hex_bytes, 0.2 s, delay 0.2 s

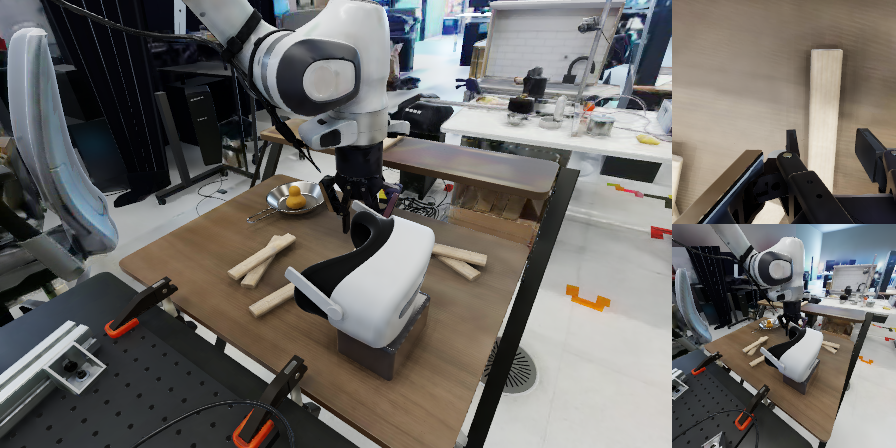R 28 357 524, 1 100 -1, 93 -1 -37, 44. Camera 404, -2 55 84, 100 4 0

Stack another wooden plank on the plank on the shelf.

8108068498008008007B9
